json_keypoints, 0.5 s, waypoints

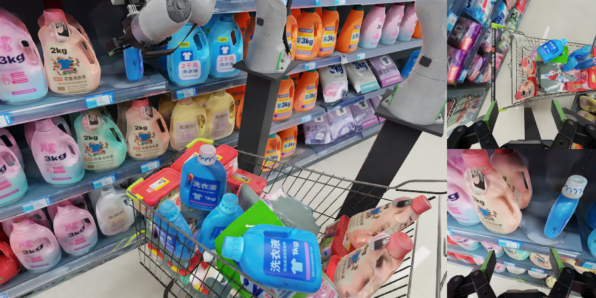R 453 -581 1120, -14 -84 -53, -99 15 1, 88. L 349 342 1405, 48 0 -88, 2 -100 2, 88. Camera 1058 193 1454, -68 -40 -61, -56 83 8
{"right": {"points": [469.3, -480.1, 1183.5, 506.1, -589.0, 1119.7, 399.7, -572.7, 1121.3]}, "left": {"points": [291.9, 342.6, 1509.9, 350.8, 288.4, 1405.6, 348.1, 395.9, 1403.7]}}

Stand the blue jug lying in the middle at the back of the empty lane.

{"right": {"points": [348.3, -538.3, 1123.1, 362.3, -668.9, 1129.9, 260.0, -635.5, 1130.1]}}
